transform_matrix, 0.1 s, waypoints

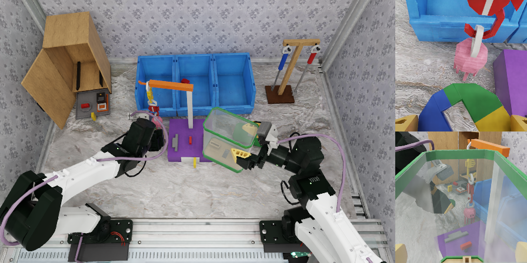R 211 -126 252, 47 88 -7, 88 -47 2, 76. L 310 165 108, 75 -8 -66, -1 -99 10, 60. Camera -153 -5 943, 49 0 -87, 0 -100 0
right matrix: 0.012 0.880 0.474 0.211 0.073 -0.474 0.878 -0.126 0.997 0.024 -0.070 0.252; gripper: 0.076
left matrix: 0.665 -0.007 0.747 0.310 0.074 -0.994 -0.075 0.165 0.743 0.105 -0.661 0.108; gripper: 0.060

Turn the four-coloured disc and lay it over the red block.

right matrix: -0.025 0.972 0.235 0.183 0.076 -0.233 0.970 -0.098 0.997 0.042 -0.068 0.240; gripper: 0.035
left matrix: 0.685 0.170 0.708 0.318 0.171 -0.983 0.070 0.224 0.708 0.073 -0.702 0.091; gripper: 0.054
